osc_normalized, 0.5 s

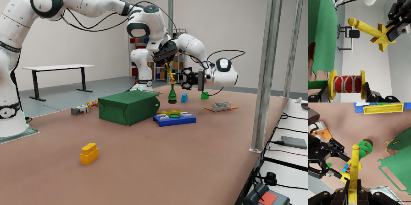R 452 149 305, -15 63 -76, -68 -62 -38, 15. L 454 253 224, -92 -40 0, 0 0 100, 60. Camera 1120 -907 397, -57 79 -24, 81 58 0

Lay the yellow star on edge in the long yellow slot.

[0.041, -0.083, -0.224, -0.154, -0.349, 0.409, 1.00, 0.000, 0.000, 0.000, 0.000, 0.000, 0.000, 0.55]
